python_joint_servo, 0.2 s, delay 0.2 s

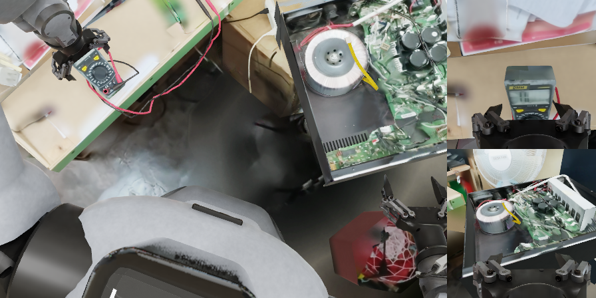R joints -117 72 71 136 23 -32 -38, 295 -326 141, 78 22 -59, 28 -96 1, 90. L joints 110 69 -12 -112 145 14 -10, 330 373 66, 0 0 -100, 87 -50 0, 89. Camera 109 -8 1002, 14 5 -99, 32 -95 0
right.servo_j([-2.049, 1.252, 1.233, 2.373, 0.406, -0.560, -0.655])
right.gripper.move(0.090)
left.servo_j([1.915, 1.204, -0.212, -1.957, 2.539, 0.239, -0.169])
left.gripper.move(0.089)

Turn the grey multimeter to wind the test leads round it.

left.servo_j([1.745, 1.230, -0.162, -2.008, 2.235, 0.237, -0.322])
